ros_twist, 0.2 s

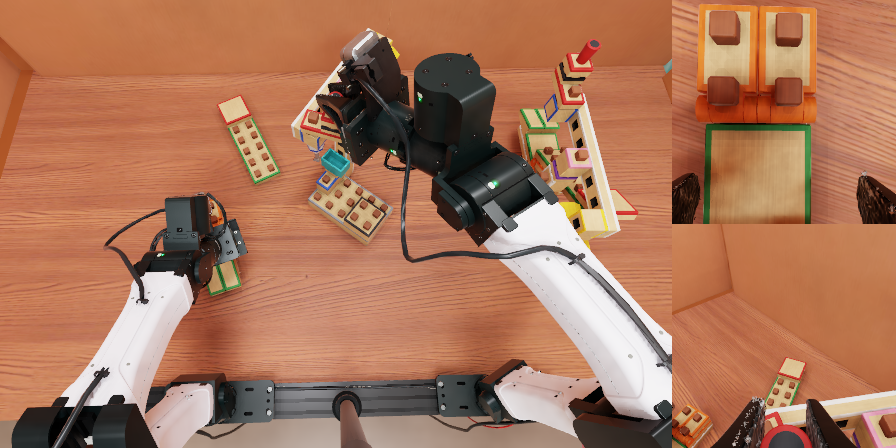R 387 32 379, 66 70 -29, 73 -69 0, 17. L 294 267 66, 46 10 -88, 30 -95 5, 79. Camera 60 34 796, 34 -1 -94, -3 -100 0

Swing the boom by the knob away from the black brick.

right_twist: {linear: {x: 0.066, y: 0.089, z: 0.000}, angular: {x: 0.00, y: 0.01, z: 0.05}}
right_gripper: {position: 0.014}
left_twist: {linear: {x: -0.002, y: -0.001, z: 0.002}, angular: {x: -0.02, y: 0.00, z: 0.01}}
left_gripper: {position: 0.080}
